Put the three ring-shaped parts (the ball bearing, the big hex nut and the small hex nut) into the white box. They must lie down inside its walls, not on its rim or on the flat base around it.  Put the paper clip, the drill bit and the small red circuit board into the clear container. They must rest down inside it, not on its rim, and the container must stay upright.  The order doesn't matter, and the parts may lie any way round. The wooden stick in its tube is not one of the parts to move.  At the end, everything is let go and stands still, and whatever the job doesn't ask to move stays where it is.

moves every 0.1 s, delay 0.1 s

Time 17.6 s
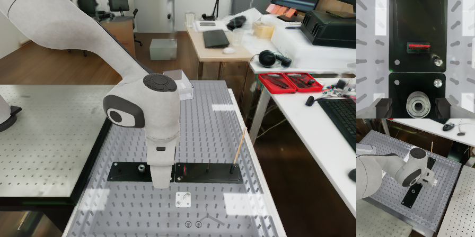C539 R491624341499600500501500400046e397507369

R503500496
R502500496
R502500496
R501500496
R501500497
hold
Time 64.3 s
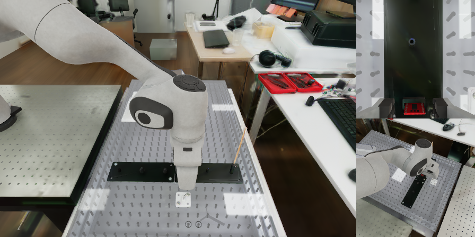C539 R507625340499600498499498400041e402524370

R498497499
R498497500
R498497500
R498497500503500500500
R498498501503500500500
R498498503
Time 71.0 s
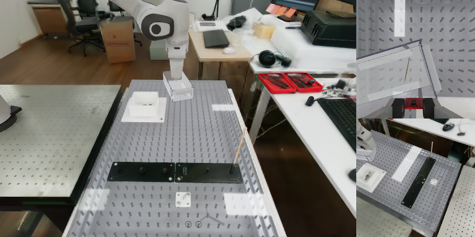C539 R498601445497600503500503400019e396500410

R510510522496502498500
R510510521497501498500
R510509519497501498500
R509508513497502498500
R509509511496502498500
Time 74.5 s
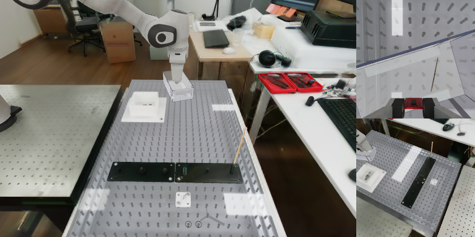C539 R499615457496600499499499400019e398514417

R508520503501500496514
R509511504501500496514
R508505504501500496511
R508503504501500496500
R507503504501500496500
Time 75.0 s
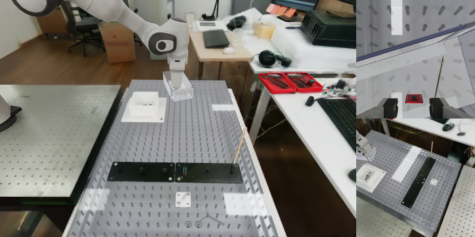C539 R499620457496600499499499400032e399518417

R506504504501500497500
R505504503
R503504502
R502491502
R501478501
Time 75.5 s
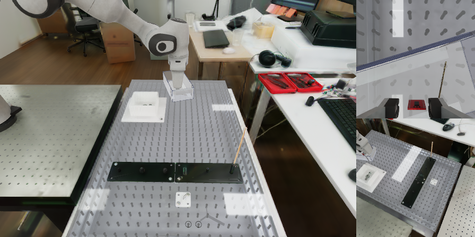C539 R500621458498600500499500400031e399519417

R501464492
R499454483500500500500
R496457469499500501507
R491464458499499502507
R487474449500499503500
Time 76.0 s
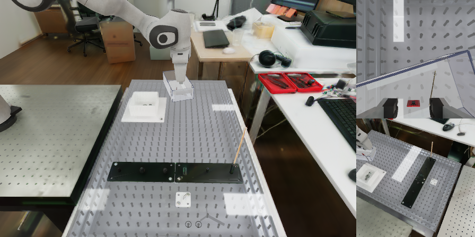C539 R504611455503600500498500400035e399514416

R485481446500498503500
R485486446500498503500
R485488449
R485489451501498501500
R485490452
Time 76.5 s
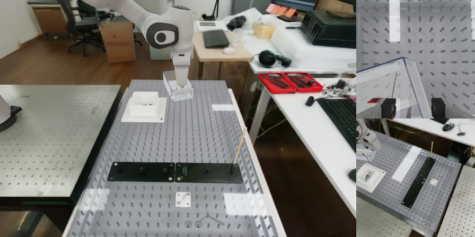C539 R505606436502600499497499400037e398506408

R485490452
R485491451
R486491451
R486492452501498501500
R487492453
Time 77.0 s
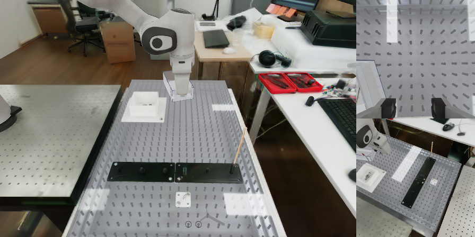C539 R505606418503600499497499400037e398502401

R487493454502498500500
R487493454
R487493454
R487493454
R487493454502499500500
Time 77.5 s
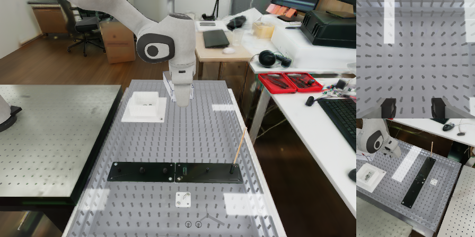C539 R506606400504600498498498400037e398500394

R488493455
R488493456
R488493456503498500500
R489493456503498500500
R489494456503498500500
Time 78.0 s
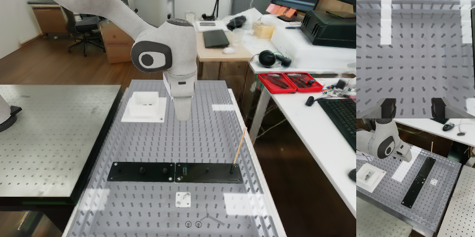C539 R506605382506600497498497400037e397500387

R490494457503499500500
R491494458504499500500
R492494458504499500500
R494495458504499500500
R496496457504499499500
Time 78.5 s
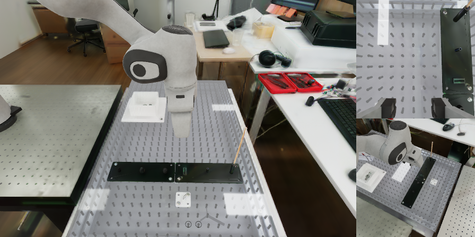C539 R505605364506600497498497400037e397500379

R497498458504499499500
R498500458504499499500
R499502458504499500500
R500503457504499500500
R501505457505499500500
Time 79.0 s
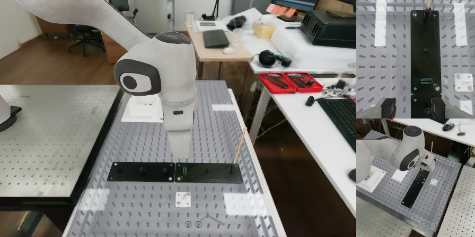C539 R505604346508600496498496400037e396502372

R500505457505499500500
R500507458505499501500
R500508459505499501500
R501512460505499501500
R501515463505499501500
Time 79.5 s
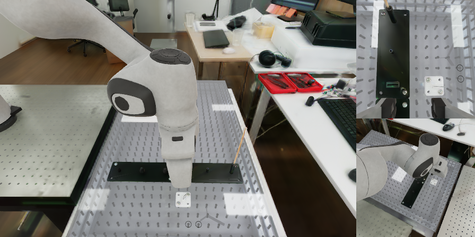C539 R505607328510599496498496400037e396508365

R501513475505499501500
R501517485505499501500
R501519493505499501500
R501520497506499501500
R500517498506499501500
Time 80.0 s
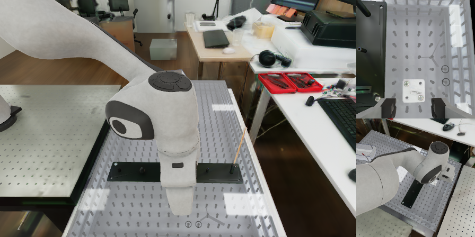C539 R506613319510599495498496400037e397517361

R500515498505499500500
R499511499505499500500
R499509501505499500500
R499508501505499500500
R500508501505499500500
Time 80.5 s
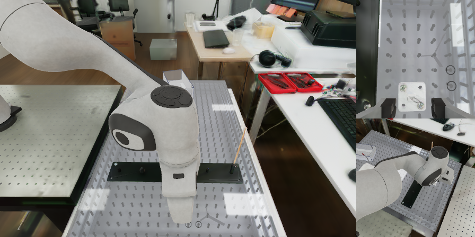C539 R506619318510599496498496400037e398523360

R500508501505499500500
R500507501505499500500
R499504502505499500500
R499501502505499500500
R499499502505499500500
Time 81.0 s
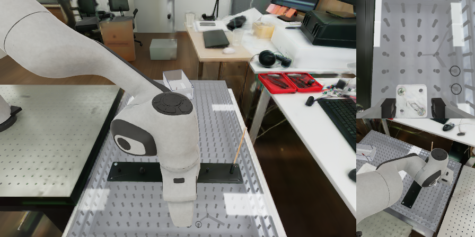C539 R506623318509599496498496400037e398526360

R499497502505499500500
R499497502505499500500
R498498502505500500500
R498498502504500500500
R498499501503500501500
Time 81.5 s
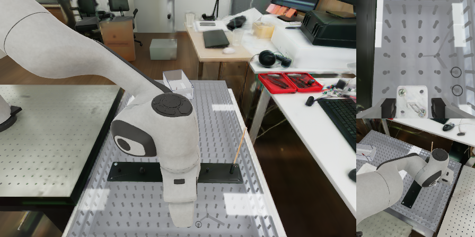C539 R506622318510599498499498400037e398526360

R498498502
R499498502
hold
hold
hold
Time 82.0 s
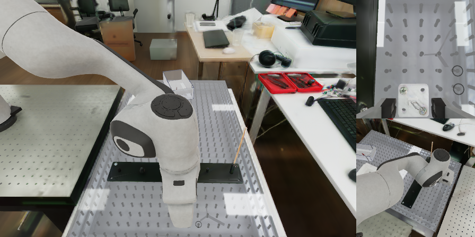C539 R506622318509600500499500400037e398526360

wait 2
R499500500500500500494
R499500500500500500494
R499500500500500500487
R499500500500500500487
R500500500500500500487
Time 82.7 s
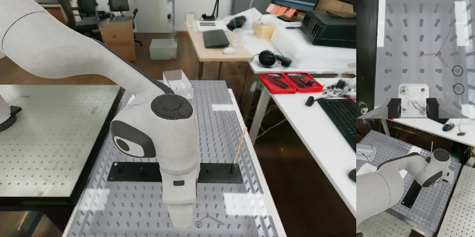C539 R506622318509600500499500400017e398526359

R500500500500500500494
R500500500500500500492
R499500500500500500495
R499500500500500500495
R499500500500500500495
R500490500500500500504
R500480501
R499465509
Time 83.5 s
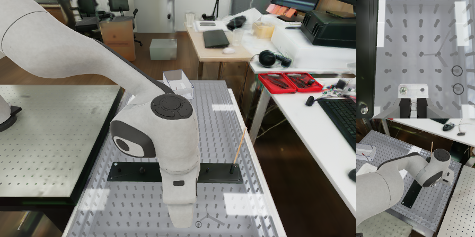C539 R506622318510600500499500400006e398525360

R498453518
R495453531
R492459540500500503500
R490470547500501504500
R488479550499502504500
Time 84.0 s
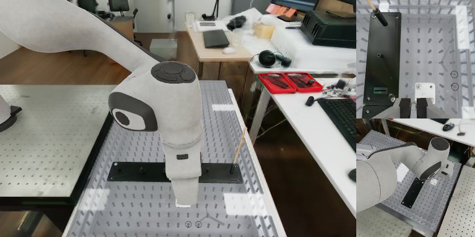C539 R508607325511599501501501400006e397514362

R488485550499502503500
R488488549498502503500
R489490547498503502500
R490492546497503501500
R491494545497503500500
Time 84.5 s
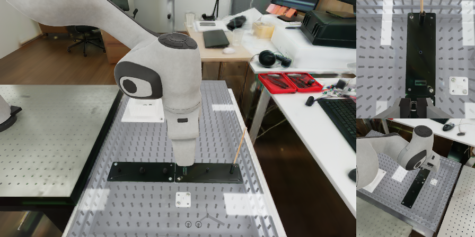C539 R506602345506600503501503400006e396503370

R492495545497502499500
R493496544497502499500
R494497544496502499500
R494497544496503499500
R495498544496503499500
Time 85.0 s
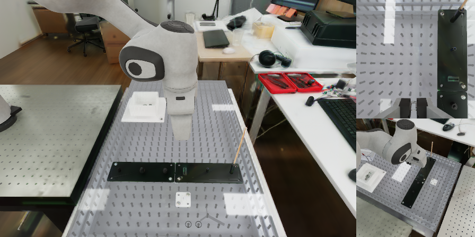C539 R504601364505600504501504400006e395498378

R495498544496502499500
R495498543496502499500
R496498542496502499500
R496498542496502499500
R497498542496502499500
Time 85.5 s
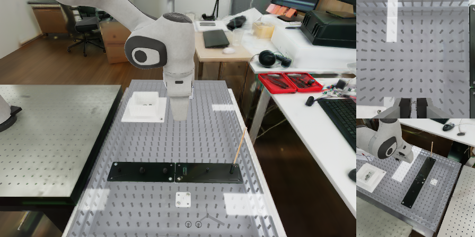C539 R503601383503600504501504400006e395495385

R497498543496502499500
R497499543496502499500
R497499543496502499500
R497499543496502499500
R497498543496502499500
